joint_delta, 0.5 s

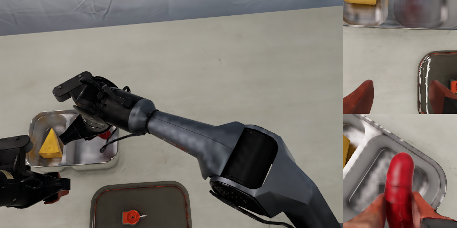R joints 54 131 -114 -7 57 26, 338 127 97, 30 19 -93, 51 -86 -1, 26. L joints -10 65 -33 -17 51 4, 192 219 113, 21 -24 -95, -7 -97 23, 59. Camera -12 -3 729, 49 -6 -87, -12 -99 0

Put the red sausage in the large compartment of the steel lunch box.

R539539407453574650490 L508496498487512506501
